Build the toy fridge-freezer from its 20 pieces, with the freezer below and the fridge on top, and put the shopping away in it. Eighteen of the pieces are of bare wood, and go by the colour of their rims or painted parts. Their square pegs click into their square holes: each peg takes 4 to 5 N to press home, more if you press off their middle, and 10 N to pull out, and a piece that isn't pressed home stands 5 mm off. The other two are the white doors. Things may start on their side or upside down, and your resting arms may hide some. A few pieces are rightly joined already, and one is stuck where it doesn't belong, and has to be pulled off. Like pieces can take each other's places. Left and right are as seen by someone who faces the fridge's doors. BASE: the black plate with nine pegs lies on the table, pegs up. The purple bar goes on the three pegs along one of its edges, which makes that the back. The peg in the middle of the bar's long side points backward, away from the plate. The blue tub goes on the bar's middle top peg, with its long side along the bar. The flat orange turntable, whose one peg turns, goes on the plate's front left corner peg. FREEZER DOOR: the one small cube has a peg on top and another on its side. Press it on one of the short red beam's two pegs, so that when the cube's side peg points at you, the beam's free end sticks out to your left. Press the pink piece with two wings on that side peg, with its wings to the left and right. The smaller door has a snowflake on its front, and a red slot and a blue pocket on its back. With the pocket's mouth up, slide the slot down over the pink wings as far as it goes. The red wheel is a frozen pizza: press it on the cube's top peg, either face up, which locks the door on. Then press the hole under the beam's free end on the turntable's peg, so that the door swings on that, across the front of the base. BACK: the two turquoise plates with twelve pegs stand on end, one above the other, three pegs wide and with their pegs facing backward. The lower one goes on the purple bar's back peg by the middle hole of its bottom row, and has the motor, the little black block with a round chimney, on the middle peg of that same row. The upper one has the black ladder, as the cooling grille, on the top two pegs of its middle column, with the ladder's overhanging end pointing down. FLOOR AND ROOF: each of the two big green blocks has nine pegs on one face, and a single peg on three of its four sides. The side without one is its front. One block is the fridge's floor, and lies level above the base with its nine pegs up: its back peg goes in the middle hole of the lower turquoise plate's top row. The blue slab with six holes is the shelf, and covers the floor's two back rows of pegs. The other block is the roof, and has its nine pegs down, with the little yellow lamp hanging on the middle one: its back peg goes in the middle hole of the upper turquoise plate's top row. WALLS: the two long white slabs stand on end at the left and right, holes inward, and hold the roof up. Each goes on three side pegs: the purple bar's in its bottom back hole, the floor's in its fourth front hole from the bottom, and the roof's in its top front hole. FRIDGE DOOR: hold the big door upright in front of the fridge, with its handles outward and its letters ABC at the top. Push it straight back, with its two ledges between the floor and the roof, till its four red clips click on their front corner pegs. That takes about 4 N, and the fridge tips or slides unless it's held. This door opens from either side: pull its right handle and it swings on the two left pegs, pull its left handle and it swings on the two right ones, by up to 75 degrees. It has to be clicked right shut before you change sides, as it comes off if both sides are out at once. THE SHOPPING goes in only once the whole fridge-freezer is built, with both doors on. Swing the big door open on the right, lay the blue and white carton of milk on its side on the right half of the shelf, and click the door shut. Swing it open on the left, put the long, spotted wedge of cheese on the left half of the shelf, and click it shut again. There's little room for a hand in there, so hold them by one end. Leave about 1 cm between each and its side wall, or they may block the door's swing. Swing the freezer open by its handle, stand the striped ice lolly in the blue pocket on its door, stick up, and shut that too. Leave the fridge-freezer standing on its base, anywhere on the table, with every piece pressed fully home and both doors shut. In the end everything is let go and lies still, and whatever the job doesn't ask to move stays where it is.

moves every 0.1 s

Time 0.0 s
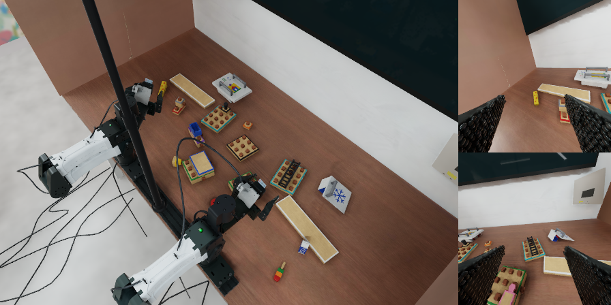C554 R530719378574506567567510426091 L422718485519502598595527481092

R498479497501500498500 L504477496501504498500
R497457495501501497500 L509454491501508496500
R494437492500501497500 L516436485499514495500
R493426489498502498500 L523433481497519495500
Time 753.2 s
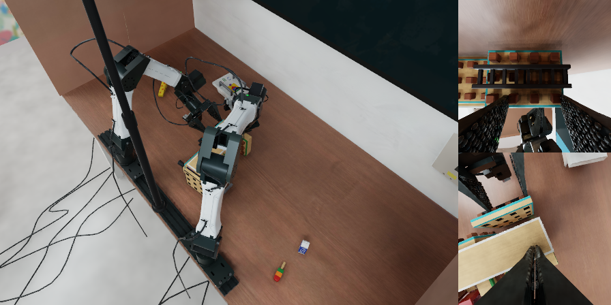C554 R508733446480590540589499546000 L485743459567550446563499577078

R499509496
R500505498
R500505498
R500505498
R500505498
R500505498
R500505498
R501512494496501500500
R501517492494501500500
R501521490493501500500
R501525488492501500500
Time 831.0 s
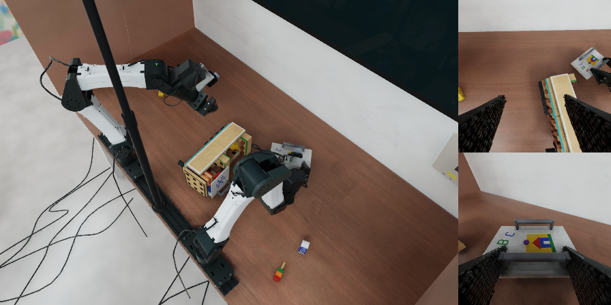C554 R559751425524524594597498475085 L481706457551574543564501423091

R500477499 L498513486500515503489
R496470497499503503490 L498515480499521503483
R493465496499505504490 L500509475499526501488
R490463495499509508490 L501504474499527500483
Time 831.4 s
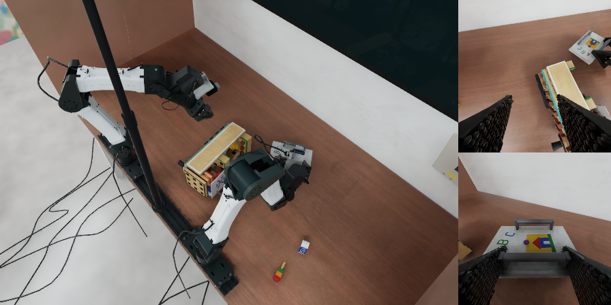C554 R559747424526530592596504471085 L479713452553577534550504413067

R487467494498513512490 L501505473499528500488
R489471494498516514490 L501506473499529500483
R492473493498518514490 L501506473499529500488
R494475492498519514490 L501505473498529500483
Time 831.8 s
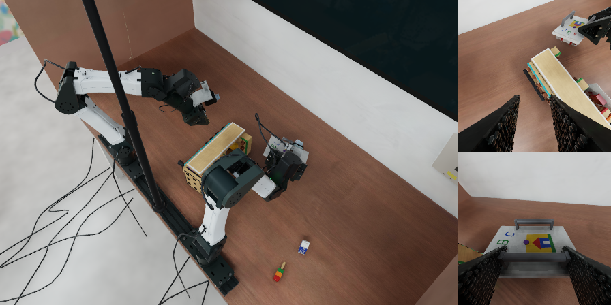C554 R554741423532542585589518458085 L478717446557580519527504404044

R495474493499519514490 L501505473498529499488
R496473494499519514490 L501505472498529499482
R498471496500520513490 L501506472498529499488
R501467498501520512490 L501506472498529499483
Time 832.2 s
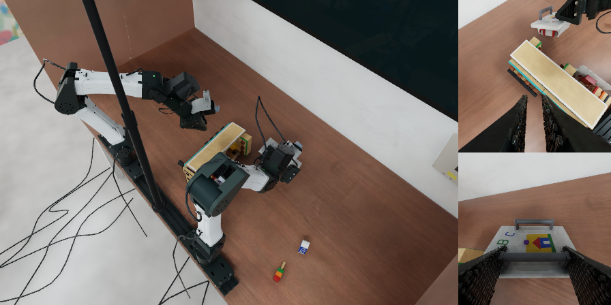C554 R549742420535558574575530441085 L478721439557582503501502400021

R501466499502520512490 L501507472498529499488
R500468498502520512490 L501508471498529499488
R499469498502520512490 L501508470498530500493
R498471498501520512490 L501508470498530499494
